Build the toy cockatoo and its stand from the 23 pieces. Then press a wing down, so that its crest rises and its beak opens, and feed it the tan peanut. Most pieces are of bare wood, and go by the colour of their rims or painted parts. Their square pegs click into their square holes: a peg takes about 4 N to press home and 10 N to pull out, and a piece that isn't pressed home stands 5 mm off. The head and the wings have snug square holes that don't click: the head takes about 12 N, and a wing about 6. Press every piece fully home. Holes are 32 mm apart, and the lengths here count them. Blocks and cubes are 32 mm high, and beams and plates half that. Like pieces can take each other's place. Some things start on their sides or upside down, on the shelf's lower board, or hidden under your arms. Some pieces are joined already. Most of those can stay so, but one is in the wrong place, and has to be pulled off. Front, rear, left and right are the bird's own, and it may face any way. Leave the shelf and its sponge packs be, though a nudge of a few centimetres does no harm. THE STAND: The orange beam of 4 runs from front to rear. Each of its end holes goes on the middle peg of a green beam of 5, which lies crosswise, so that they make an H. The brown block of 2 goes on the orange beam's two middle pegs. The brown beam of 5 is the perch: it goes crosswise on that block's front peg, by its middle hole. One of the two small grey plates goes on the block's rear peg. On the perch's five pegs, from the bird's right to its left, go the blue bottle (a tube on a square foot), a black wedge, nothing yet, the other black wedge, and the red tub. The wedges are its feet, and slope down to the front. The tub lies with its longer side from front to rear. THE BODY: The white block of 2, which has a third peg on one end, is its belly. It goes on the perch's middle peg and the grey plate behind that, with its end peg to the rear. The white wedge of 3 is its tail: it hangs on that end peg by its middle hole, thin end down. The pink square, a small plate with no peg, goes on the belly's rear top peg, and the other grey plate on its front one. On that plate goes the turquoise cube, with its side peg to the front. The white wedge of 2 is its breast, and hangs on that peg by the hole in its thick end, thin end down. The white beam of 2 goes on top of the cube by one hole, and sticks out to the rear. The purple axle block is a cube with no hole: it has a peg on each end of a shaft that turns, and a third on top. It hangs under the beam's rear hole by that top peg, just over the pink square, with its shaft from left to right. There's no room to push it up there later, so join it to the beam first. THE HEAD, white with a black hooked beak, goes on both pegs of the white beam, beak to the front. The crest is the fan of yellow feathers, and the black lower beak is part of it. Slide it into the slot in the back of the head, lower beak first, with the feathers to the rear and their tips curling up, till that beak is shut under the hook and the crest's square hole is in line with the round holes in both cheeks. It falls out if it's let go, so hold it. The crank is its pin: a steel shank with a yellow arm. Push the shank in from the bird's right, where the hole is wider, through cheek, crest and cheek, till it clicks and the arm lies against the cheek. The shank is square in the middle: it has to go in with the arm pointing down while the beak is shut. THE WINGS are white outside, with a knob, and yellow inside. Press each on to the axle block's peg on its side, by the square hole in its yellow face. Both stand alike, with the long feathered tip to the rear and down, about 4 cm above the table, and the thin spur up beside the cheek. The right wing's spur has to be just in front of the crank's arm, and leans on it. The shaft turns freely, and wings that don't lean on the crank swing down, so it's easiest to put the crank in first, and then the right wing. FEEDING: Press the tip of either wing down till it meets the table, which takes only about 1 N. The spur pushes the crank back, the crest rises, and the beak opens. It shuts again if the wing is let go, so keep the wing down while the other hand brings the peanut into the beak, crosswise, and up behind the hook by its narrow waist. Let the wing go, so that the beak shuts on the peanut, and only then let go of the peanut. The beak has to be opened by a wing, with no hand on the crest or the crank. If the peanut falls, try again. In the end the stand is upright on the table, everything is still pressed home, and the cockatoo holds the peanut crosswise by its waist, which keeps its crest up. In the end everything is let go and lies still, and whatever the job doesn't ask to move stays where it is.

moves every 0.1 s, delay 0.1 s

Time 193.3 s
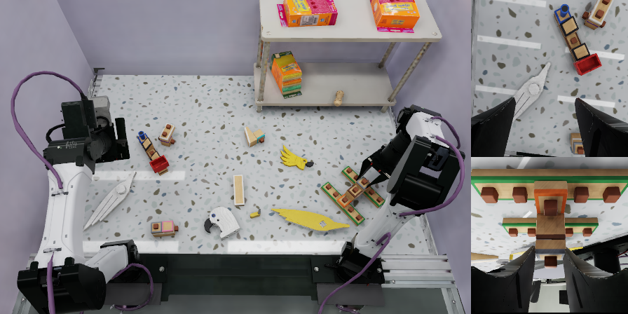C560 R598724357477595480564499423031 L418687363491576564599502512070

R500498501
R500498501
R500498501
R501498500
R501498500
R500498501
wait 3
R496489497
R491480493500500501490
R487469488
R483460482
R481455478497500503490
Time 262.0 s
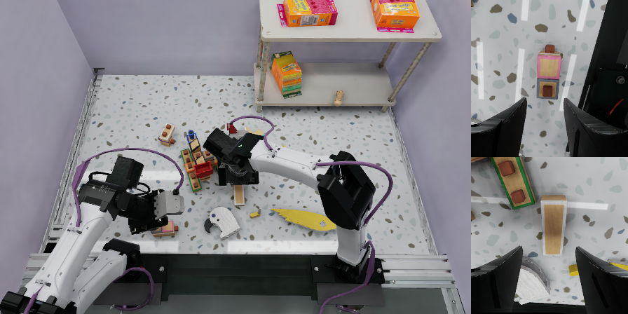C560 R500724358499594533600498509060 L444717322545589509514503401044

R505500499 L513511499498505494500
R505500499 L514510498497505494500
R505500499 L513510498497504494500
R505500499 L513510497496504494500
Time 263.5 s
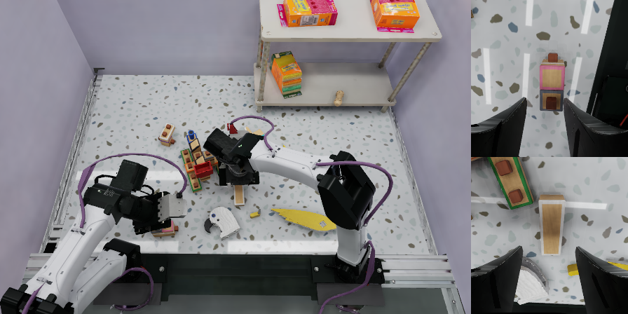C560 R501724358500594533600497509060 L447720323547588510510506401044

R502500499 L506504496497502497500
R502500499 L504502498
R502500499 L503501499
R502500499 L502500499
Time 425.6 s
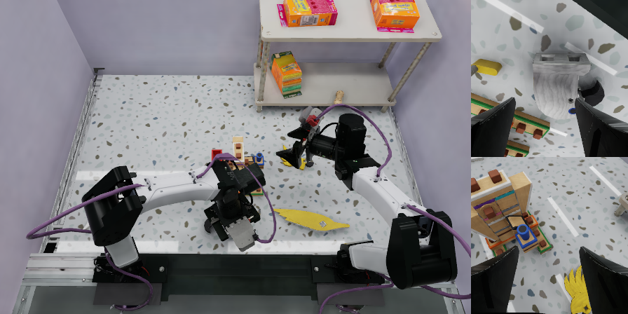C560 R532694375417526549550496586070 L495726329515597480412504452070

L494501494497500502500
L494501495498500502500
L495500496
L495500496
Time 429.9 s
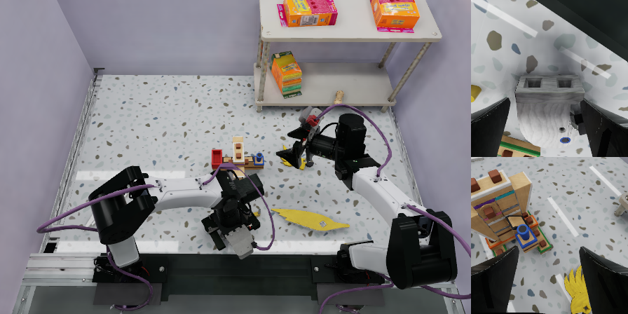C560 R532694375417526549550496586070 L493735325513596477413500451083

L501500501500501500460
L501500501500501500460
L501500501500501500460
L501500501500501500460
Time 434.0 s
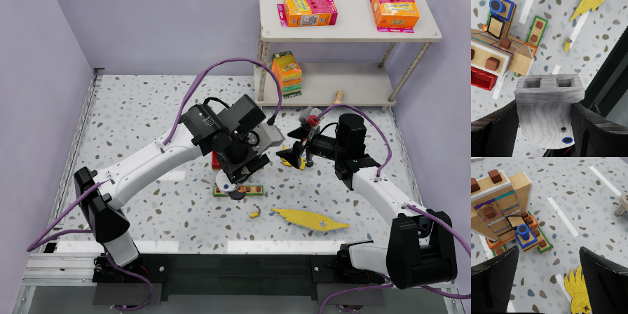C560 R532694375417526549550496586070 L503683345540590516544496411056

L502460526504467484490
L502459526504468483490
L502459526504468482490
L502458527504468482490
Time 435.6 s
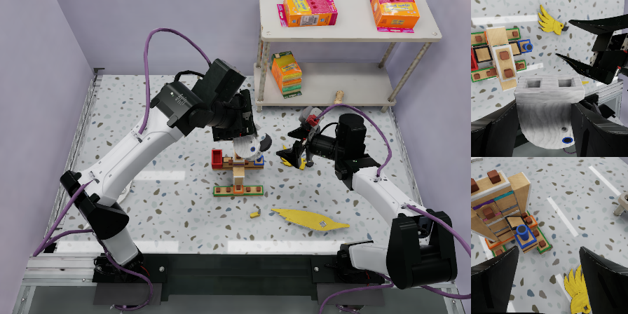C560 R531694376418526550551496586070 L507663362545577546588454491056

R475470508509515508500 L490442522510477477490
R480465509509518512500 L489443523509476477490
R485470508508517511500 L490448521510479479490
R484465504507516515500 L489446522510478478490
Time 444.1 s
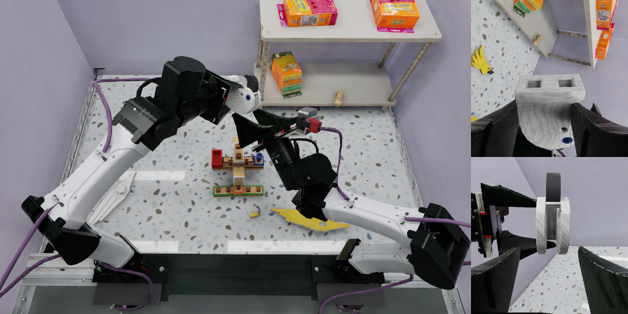C560 R505644367456461581567546558060 L499644377543548577535413535055

R492495516
R491498512
R490501510499498498500
R490501507499497497500
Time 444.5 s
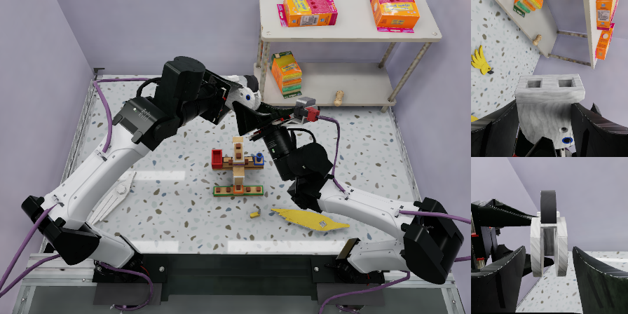C560 R504641372459461582567548556054 L499644377543548577535413535055

R491500508500498498500
R492499506500498498500
R492500505500498498500
R492500505500497498500
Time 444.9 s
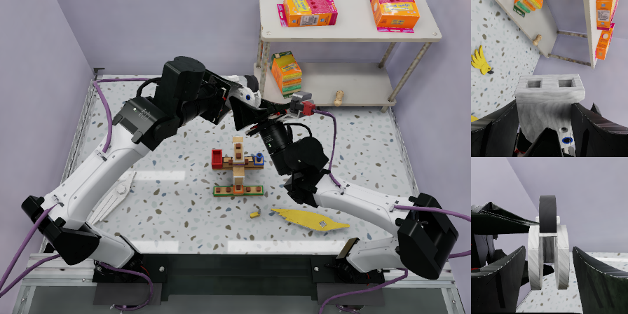C560 R502640375459461583568548556054 L499644377543548577535413535055

R493499506500498498500
R493500505500498498500
R494502502500498498500
R495503500500497497500
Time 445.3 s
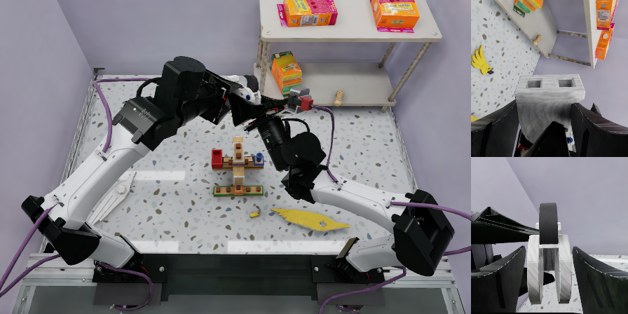C560 R501639377459461582567548556054 L499644377543548577535413535055

R496504499499498497500
R497503499499498498500
R497503498
R497502498
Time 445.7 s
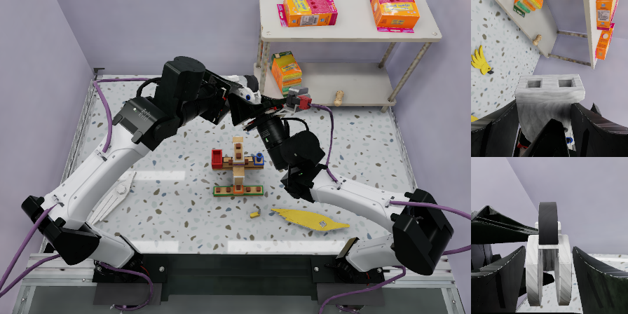C560 R501640377458462582568548556054 L499644377543548577535413535055

R497502498
R497502498
R497502498
R497502498
R498502498
R498501498
hold
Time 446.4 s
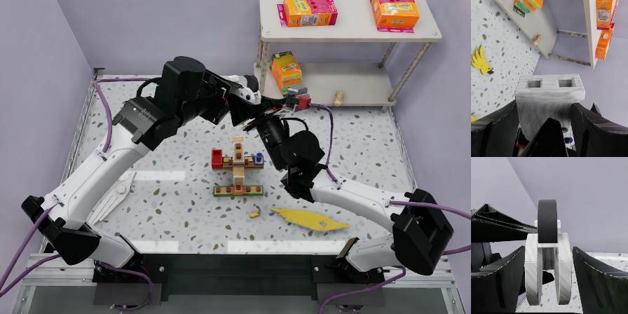C560 R501640377458463582568548556054 L499644377543548577535413535055

hold
hold
R500499499501499499460
R500499499501499500460
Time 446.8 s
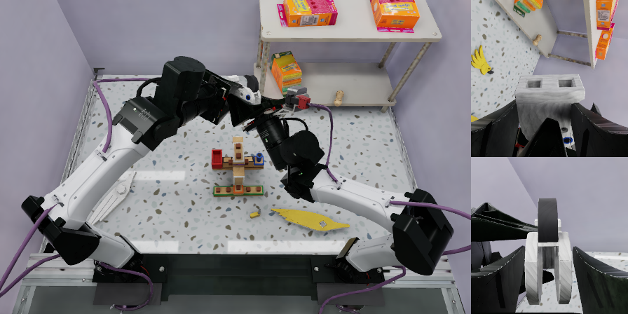C560 R500640377457463582568547557049 L499644377543548577535413535055

R501499499501499500460
R501500500500500500469
R501500500500500500469
R501500500501500500469
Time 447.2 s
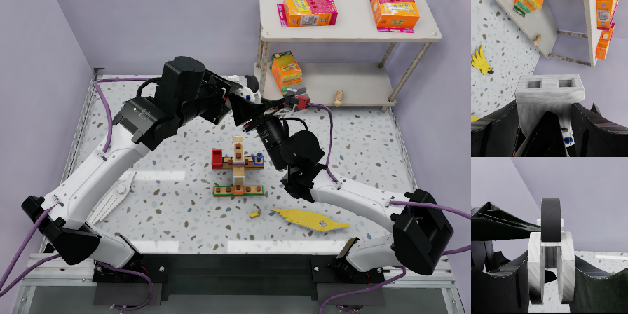C560 R500640377456463582567547557031 L499644377543548577535413535055

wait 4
L500500500500500500518
L500500500500500500518
L500500500500500500517
hold
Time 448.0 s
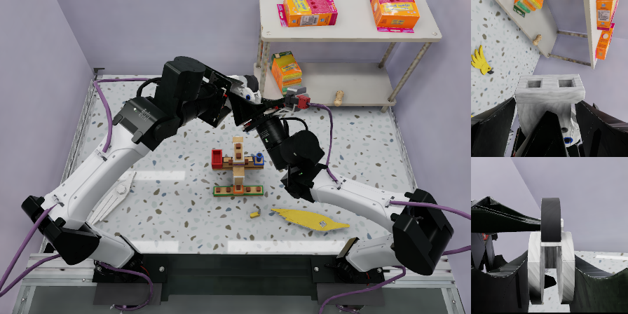C560 R500640377456462582567547558031 L499644377543548577535413535071

hold
hold
hold
L496495492
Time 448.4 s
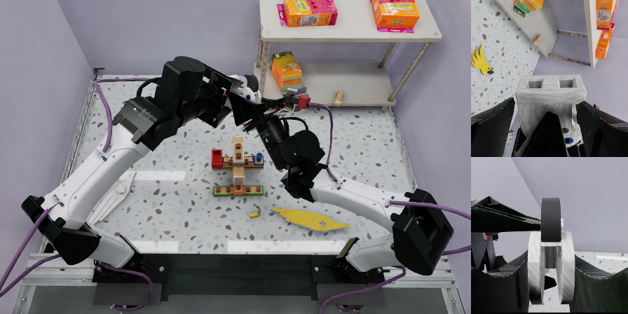C560 R500640377456462581566547558031 L499644377543548577535413535072

L492491485
R501502500 L491491485
L487488482
L487485480
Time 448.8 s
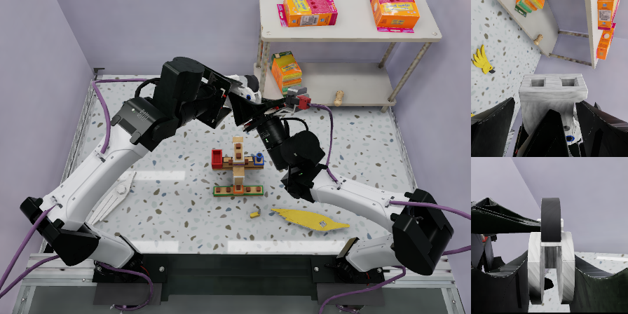C560 R500640377456462581566547558031 L498643376542548577535413535072

L488486480
L488487481
L489487484
L489487485
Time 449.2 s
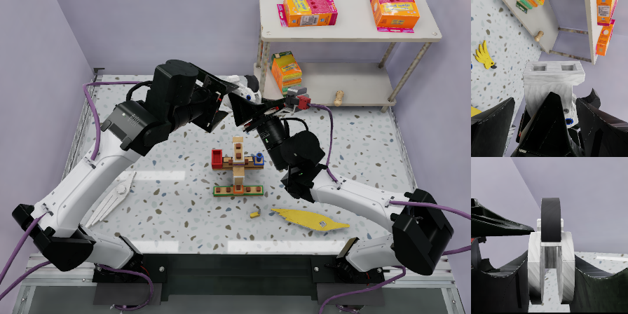C560 R500640377456462581567547558031 L496642372543549576536413535072

L489485486
L489484486
L489483487502498499500
L490485490502498499500
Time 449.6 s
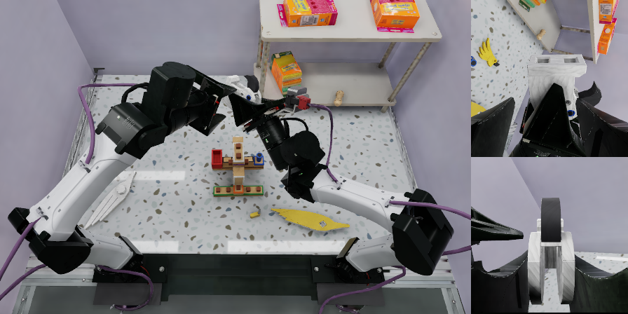C560 R500640377456462581567547558031 L495641369543549576536414536072

L492487492
L493488494
L494489494
L494488494
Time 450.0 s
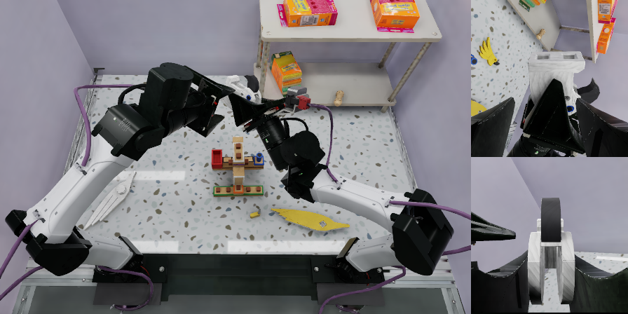C560 R500640377456462581567547558031 L494640368543549576536414536072

L494488495
L494488495
L494488495
L494488495
L494489495
L494489495
L494489495
L494489495
L494488495
L494489495
L495491497
L497496498
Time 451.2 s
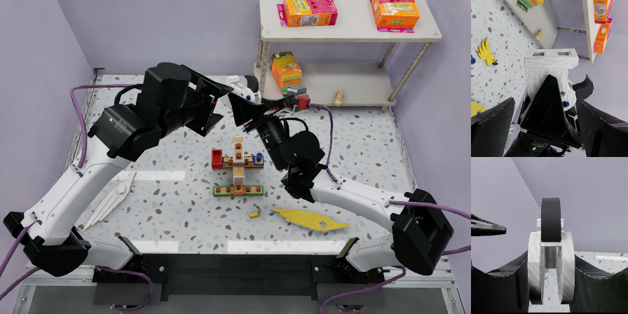C560 R500640377456462581567547558031 L493638367543548577535413535072

L498498499
L499498499
L499498499
L499498499
L499498499
L499498499
L499498499
L499498499
L499498499
L499498499
hold
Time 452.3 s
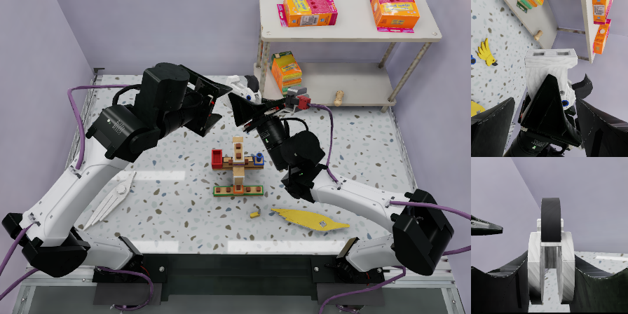C560 R500640377456462581567547558031 L493638367542548577535413535072

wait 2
R513497506498500499490 L497493501
R526493511497500498490 L494487502
R538489516496500497490 L492483503501501500500
R527490511497498498490 L495491504
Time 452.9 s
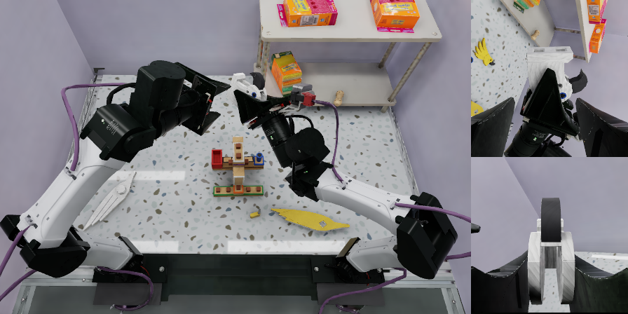C560 R506639380458464583570546555031 L492633366543545578533412533072

R515494505490494494490 L491495510500506507500
R506499503484492490490 L488493514500510511500
R501501500478491486490 L488496517504516515500
R502500497476493486490 L491505515506520518500
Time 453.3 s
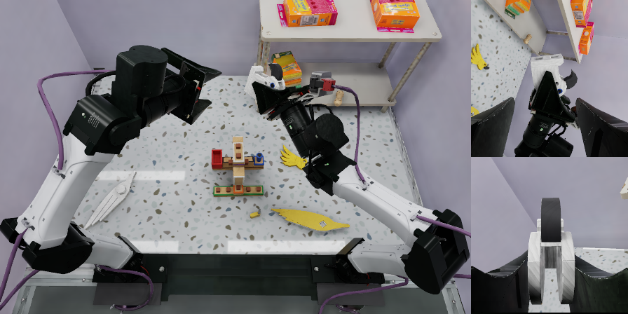C560 R515637383457473586573546550031 L486625368543542580534411529072

R497509492474494484490 L497523510506525521500
R493521489472495483490 L500528510508526521500
R494530486470497481490 L501529511510527520500
R494533484470498481490 L501531512512527519500
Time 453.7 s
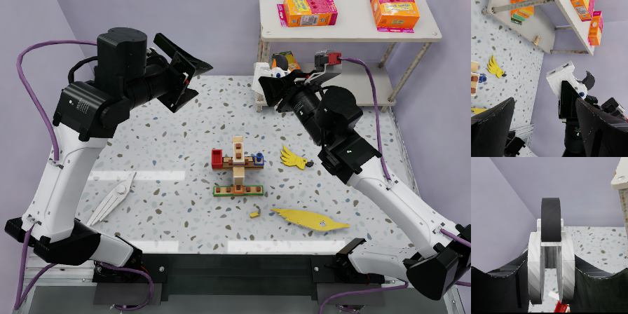C560 R517634382454496589578545543031 L482626372548544576551416516072

R494535481470499481490 L501533512514527518500
R497536479471501481490 L500530512516526516500
R502536477471503480490 L498527510518526514500
R505533474472505480490 L497522508521526513500
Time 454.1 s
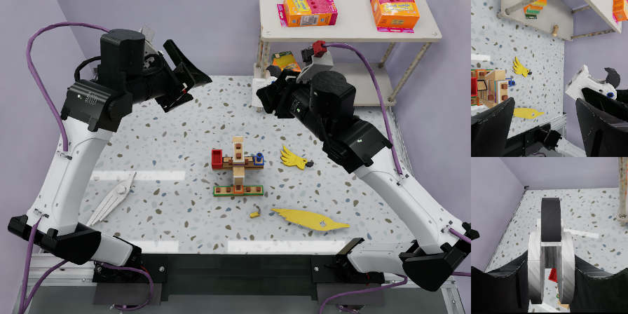C560 R515640377453525585584541534031 L480636375555547569567426498072

R508530472473506480490 L496521506523526512500
R511530470474507480490 L496522506524526512500
R513530468475508479490 L495524506524525511500
R514530468475508478490 L495526506525524511500
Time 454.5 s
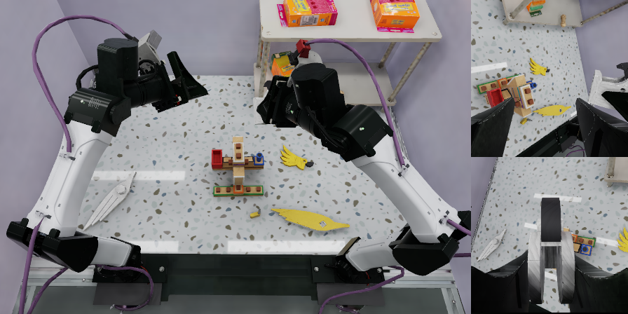C560 R516645369462551577591532524031 L477644376562544565573437474072

R513531468476509477490 L495527505525524510500
R512531469476509476490 L496527504525524510500
R501536479479510477490 L496527503526523510500
R491538489481510479490 L495528502527523509500
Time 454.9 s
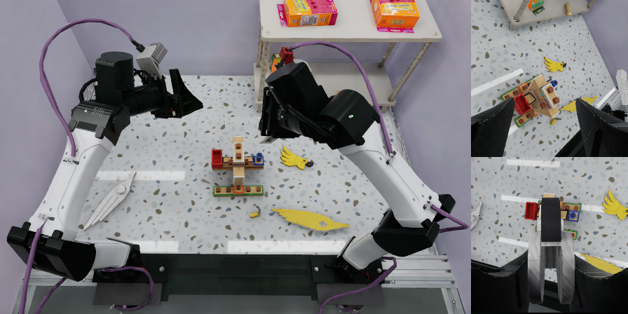C560 R516651361476572565597519515031 L473654376568540561572451451072

R486543500485509481490 L496530500526522509500
R485546507488508483490 L497530499526521508500
R491536507492507487490 L499522500522517506500
R491528510495506490490 L501527498523517506500
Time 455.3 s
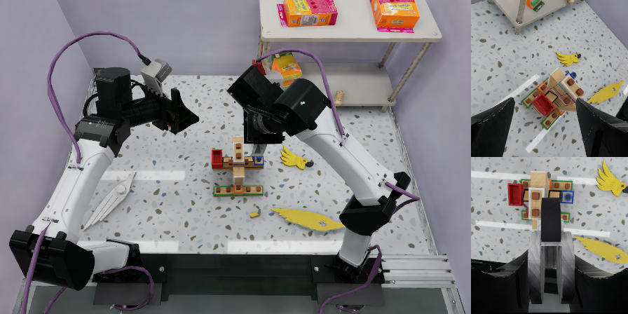C560 R511664360492585552600504509031 L471664376574536557567469432072

R489523513498504493490 L501531497524518506500
R486523516500503495490 L503540495524517506500
R486524517500503495490 L505541495522516505500
R488519516501503497490 L505528497518513503500
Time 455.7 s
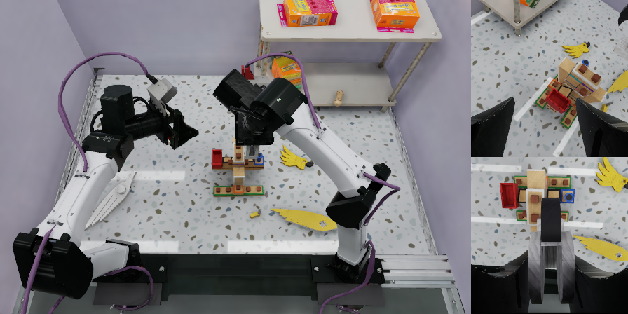C560 R507671363497587549600499507031 L470675374579532553559485421072

R489519515501503497490 L507521497516511502500
R491516515502503497490 L509517497513509501500
R492515513502503497490 L509519495510508500500
R493517513501503497490 L509521495507507500500
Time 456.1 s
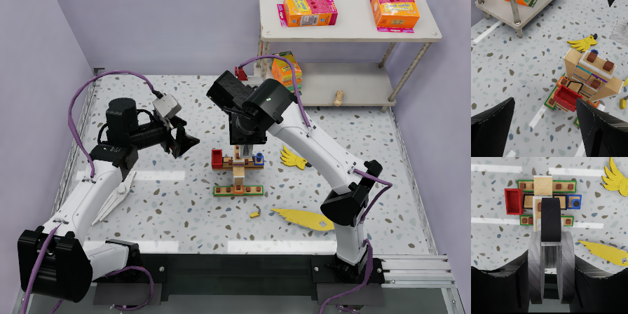C560 R504674365497587549600499507031 L471682374580529552555497417072

R494518512501503496490 L510518495506506499500
R495517512501503496490 L510516495505506499500
R496515510501502496490 L508514495503505499500
R496515510501503496490 L506514496502504500500
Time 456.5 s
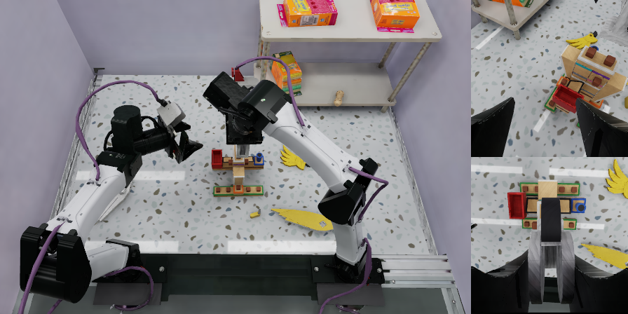C560 R502676367497587549600499507031 L473686373582526551553501415072

R497516510501502496490 L506516496501503500500
R497515509501502496490 L505518496500503500500
R498515510501502496490 L504519496
R497514509501503496490 L503517497
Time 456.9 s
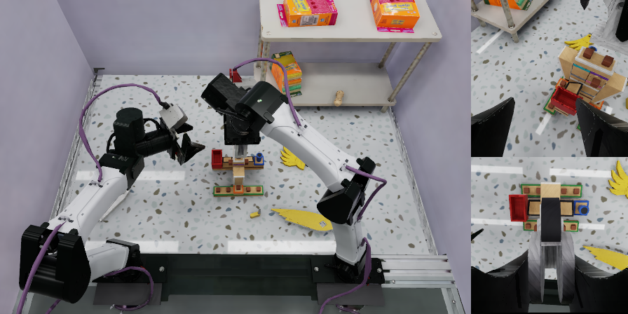C560 R501678368497587549600499507031 L474687373583525550552503414072

R498513509501503496490 L503516497
R499514508500503496490 L502516497
R500512508501502496490 L502516497
R500510507501502496490 L501516497498502501500
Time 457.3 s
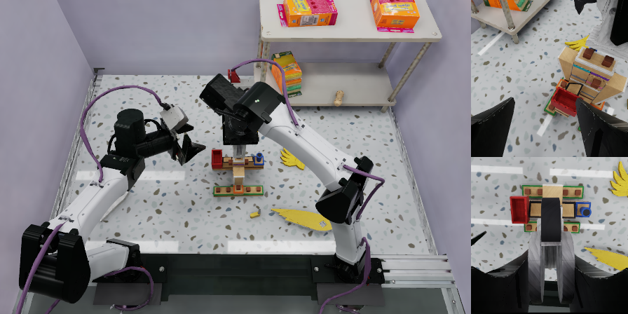C560 R500679368497587549600499507031 L474687373583524551551504414072

R501510507501502496490 L501516497498502501500
R501508506501502497490 L501516497497502501500
R501508506501503496490 L501516496497502501500
R502509506501503496490 L501516497497502500500
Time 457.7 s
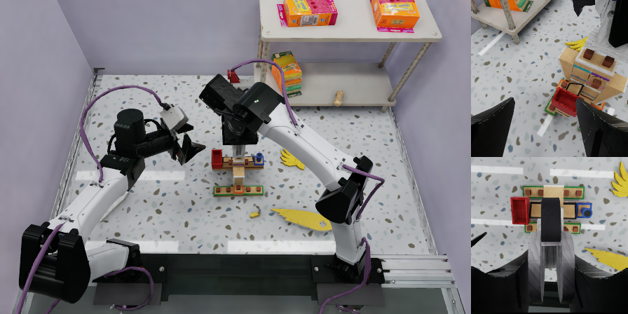C560 R500680369497587549600499507031 L474687373583524551552504414072

R502508506501502496490 L501516497497502500500
R502508506501502496490 L501516496497502501500
R502508506501502496490 L501517496497502501500
R502508506501503496490 L501516496497502501500
R502508506501503496490 L501516496497502501500
R502508506501503496490 L501516496497502501500
R502508506501502496490 L502516496497502500500
R502508506501502496490 L502516496497502500500
R502507505500502497490 L502515497498502500500
R502506504500502497490 L502512498
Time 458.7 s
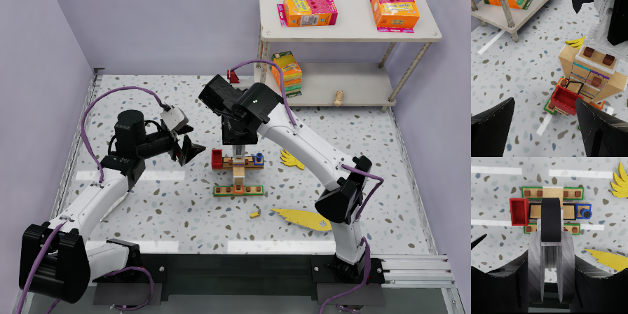C560 R500680369498587549600498507031 L474688373583524551552503414072

R502506504500502497490 L502511498
R502506504500502497490 L501511498498502500500
R502505504500502497490 L502512497498502500500
R502504504501502498490 L502512497498502500500
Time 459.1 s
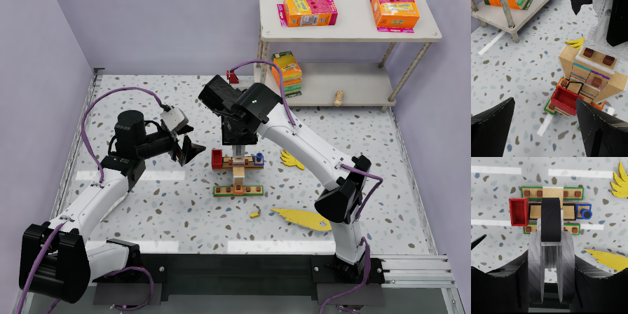C560 R500681369499587549600498506031 L474688373583524551552504414072

R502503503 L502512497498502500500
R502501503 L501511498498502500500
R502501503 L501511498498502500500
R502501502 L501510498498502500500
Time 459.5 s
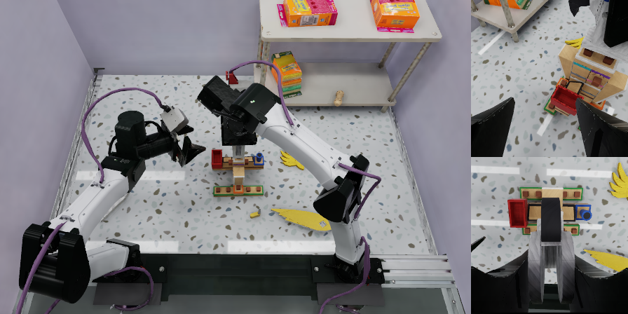C560 R500682369500587549600497506031 L474689373583524551552503414072

R502501502 L502508498
R502501502 L501507498
R502501502 L501507498
R502501502 L501504498
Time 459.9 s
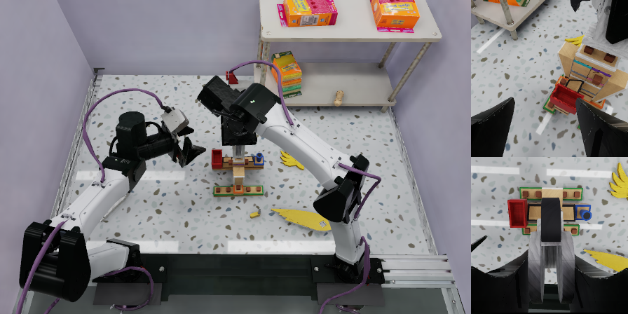C560 R500682370500587549600497506031 L474690373583525551552503414072

R502500502 L501504498
R501499502 L501504498
L501504498
L501504498
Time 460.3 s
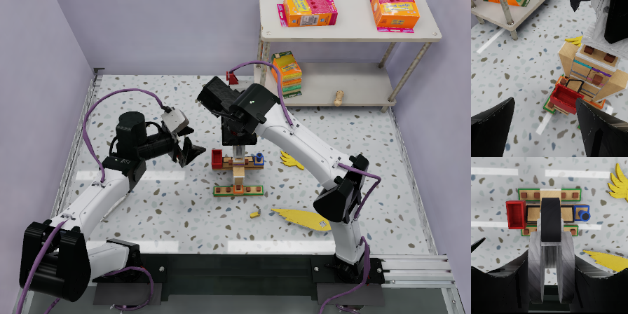C560 R500682370501587549600496505031 L474690373583525551552503414072

L501504498
R500500502 L501504498
R500501502 L501503498
R500504502
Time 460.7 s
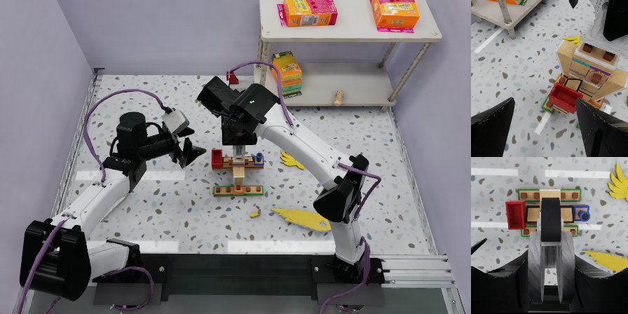C560 R500682370501587550600496505031 L475691372583525549551502414072

R500506502
R500508501
R500505500
hold
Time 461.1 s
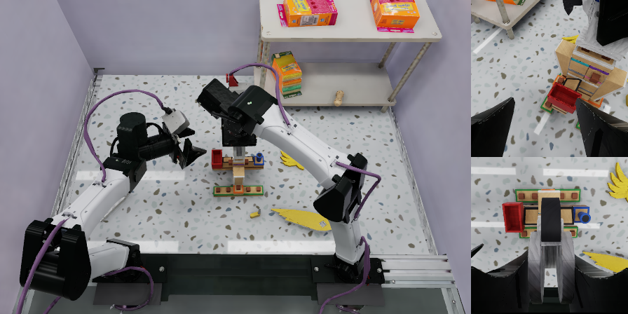C560 R501685371503587549600495505031 L475691372584525549550502413072

R500496499
R500494499
R500494499
R500494499
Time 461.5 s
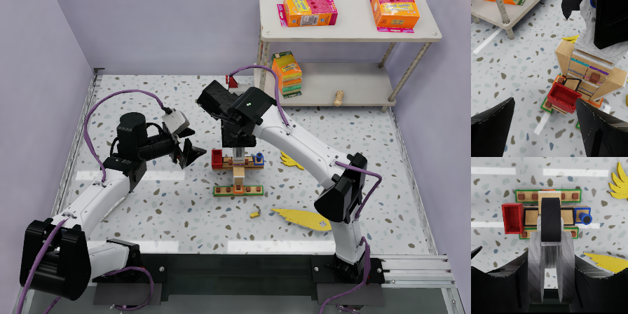C560 R500686371502587549600495505031 L475691372584525549550502413072

R500494499
R500494499
R500494499
R500495499
R501495499
R501496498
R501497498
R501498499
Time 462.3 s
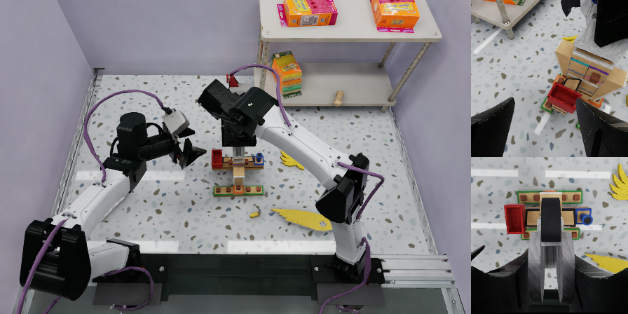C560 R500685371501587550600496504031 L475691372584525549550502413072

R501499499
R501499498
R501499499
R501499498
R501499498
R501499498
R501499498
R501499498
R502499498
R502499499
R502499499
hold
hold
hold
R501499498
R502499498
R502499498
R501499499
hold
R501501499
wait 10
R501500499
